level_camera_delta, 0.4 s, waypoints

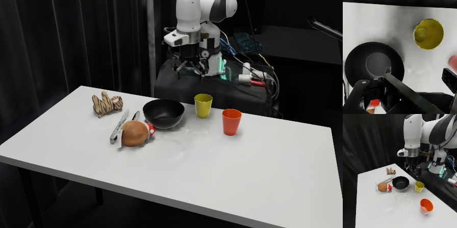R 79 568 1224, 5 100 5, 95 -4 -31, 85. Camera 756, 0 51 86, 100 -1 0

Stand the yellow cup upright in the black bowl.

R564580542494500505500
